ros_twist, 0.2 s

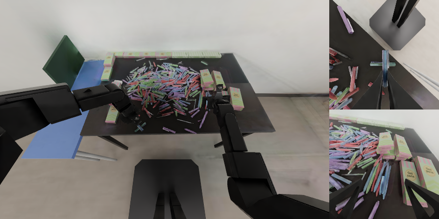R 600 -271 103, 82 -10 -56, -2 -99 14, 99. L 448 185 66, -25 -24 -94, -70 71 0, 10. Base. Camera 217 25 626, 50 0 -87, 0 -100 0

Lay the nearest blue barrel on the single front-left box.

right_twist: {linear: {x: 0.000, y: 0.000, z: 0.000}, angular: {x: 0.00, y: 0.00, z: 0.00}}
right_gripper: {position: 0.099}
left_twist: {linear: {x: 0.061, y: 0.105, z: 0.005}, angular: {x: 0.01, y: 0.02, z: 0.40}}
left_gripper: {position: 0.003}
cmd_vel: {linear: {x: 0.000, y: 0.000}, angular: {z: 0.00}}
